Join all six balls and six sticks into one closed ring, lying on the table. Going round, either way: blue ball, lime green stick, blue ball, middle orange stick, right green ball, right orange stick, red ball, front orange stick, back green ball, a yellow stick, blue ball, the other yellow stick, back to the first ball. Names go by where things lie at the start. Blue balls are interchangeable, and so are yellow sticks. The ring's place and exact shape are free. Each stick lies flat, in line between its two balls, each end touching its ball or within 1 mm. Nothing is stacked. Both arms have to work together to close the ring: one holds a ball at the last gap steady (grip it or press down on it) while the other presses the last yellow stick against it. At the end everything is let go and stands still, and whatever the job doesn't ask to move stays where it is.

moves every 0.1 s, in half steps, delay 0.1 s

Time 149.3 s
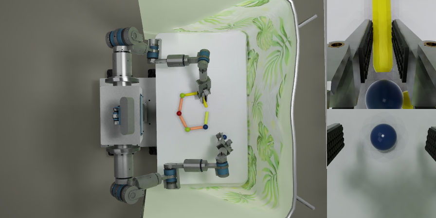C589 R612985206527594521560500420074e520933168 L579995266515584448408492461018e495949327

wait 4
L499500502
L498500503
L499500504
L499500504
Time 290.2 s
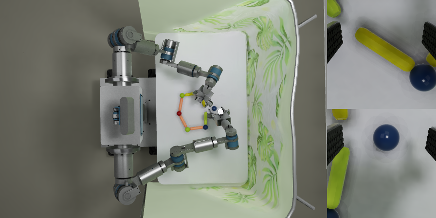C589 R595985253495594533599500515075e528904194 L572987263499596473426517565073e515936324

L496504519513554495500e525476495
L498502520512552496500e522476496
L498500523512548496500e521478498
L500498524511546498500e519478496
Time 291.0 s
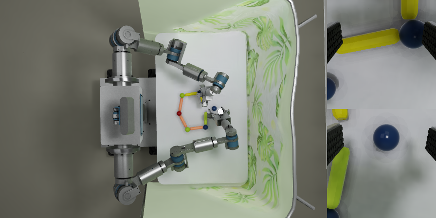C589 R595985253495594533599500515075e528904194 L571988273491599495493504600073e524927323

L502496518506526502500e511486498
L503496514504520501500e507490500
L502498511504514501500e506494499
L501498506503508499500e503496499
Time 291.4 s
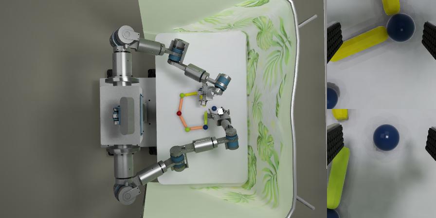C589 R595985253495594533599500515075e528904194 L572987276490599500509501600073e526924322

Le500500500
hold
hold
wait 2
L495510504500500500514
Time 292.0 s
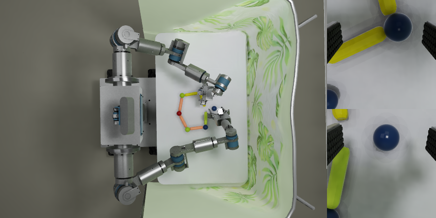C589 R595985253495594533599500515075e528904194 L572987277490599501510500600073e526924323

L493520507500500500514
L491524506499500502510
L495518504
L496516502
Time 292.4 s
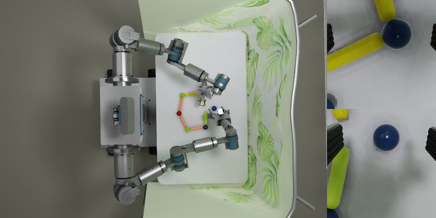C589 R595985253495594533599500515075e528904194 L570991277489599501510500600086e524926323

L497518501
L500518500
L500516500
L500514500
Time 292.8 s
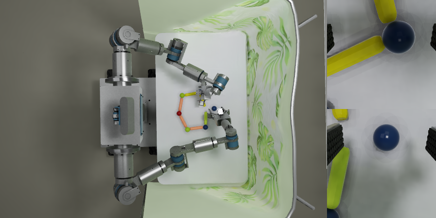C589 R595985253495594533599500515075e528904194 L570994277489599500510501599086e524927324

L500508500
L500508500
L500510500
L500510500
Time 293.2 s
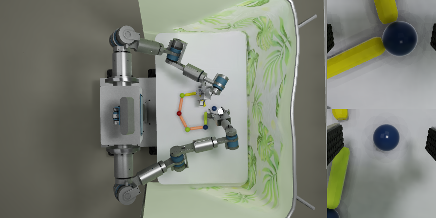C589 R595985253495594533599500515075e528904194 L570996277489599500510501599086e523928324

L500508500
L500508500e503498509
L500508500e505498511
L502506501
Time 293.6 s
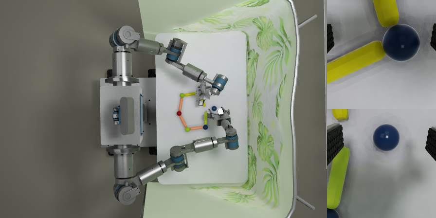C589 R595985253495594533599500515075e528904194 L570998277489599501511501599086e523928325

L500506500
L500504500
L498502499
L499502497
